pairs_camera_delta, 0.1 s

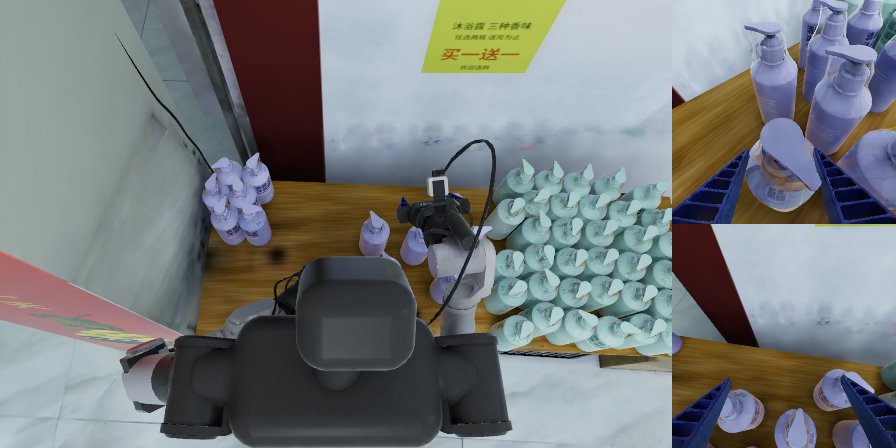R 219 -70 1218, -13 -54 83, 99 -14 6, 103. L 8 127 1330, 60 -41 68, 72 66 -23, 62. Camera 1474, 0 -34 -94

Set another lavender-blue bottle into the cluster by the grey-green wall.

L: position x=+2 y=-1 z=+1 rotation rx=+0.0 ry=+0.0 rz=-0.1 grip=-41
